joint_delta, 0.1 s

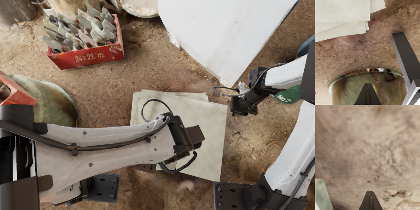R joints -11 137 68 -27 -5 -1, 324 -296 68, -10 11 -99, -17 -98 -9, 0. L joints -66 99 55 -67 -10 33, 104 90 246, 1 41 -91, -98 16 7, 0. Camera 53 11 776, 38 6 -92, 7 -100 -3

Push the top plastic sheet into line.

R501506508511485511500 L364592465578470525500
